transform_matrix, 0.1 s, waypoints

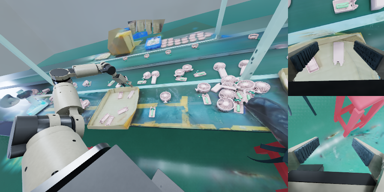R 504 -443 -144, 52 -3 -85, -4 -100 1, 76. L 608 713 87, 34 4 -94, 27 -96 6, 76. Base. Head 41 52. Camera 247 33 642, 42 58 -70, 61 -75 -26
right matrix: 0.852 -0.041 0.522 0.504 -0.028 -0.999 -0.033 -0.443 0.523 0.013 -0.852 -0.144; gripper: 0.076
left matrix: 0.899 0.270 0.345 0.608 0.273 -0.961 0.040 0.713 0.342 0.058 -0.938 0.087; gripper: 0.076
base: 0.000 0.000 0.000
head: 0.719 0.900

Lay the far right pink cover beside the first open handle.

right matrix: 0.852 -0.041 0.522 0.504 -0.028 -0.999 -0.033 -0.443 0.523 0.014 -0.852 -0.144
left matrix: 0.916 0.232 0.327 0.597 0.278 -0.955 -0.100 0.699 0.289 0.183 -0.940 0.084
base: 0.000 0.000 0.001
head: 0.714 0.898
